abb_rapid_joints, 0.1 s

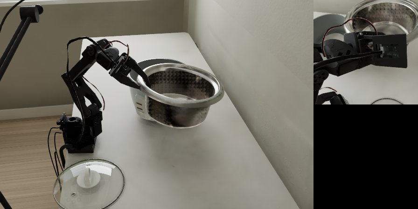R joints 30 -35 -11 72 36, 194 -104 281, 75 -47 -47, -64 -34 -69, 10. Camera 206 -766 661, 2 83 -56, 100 -2 0
MoveAbsJ [30.5,-34.7,-11.2,72.0,35.8], vmax, fine, tool0;
g_MoveTo 10.1;

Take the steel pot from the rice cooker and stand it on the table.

MoveAbsJ [35.6,-43.3,10.3,61.0,36.3], vmax, fine, tool0;
g_MoveTo 0.4;
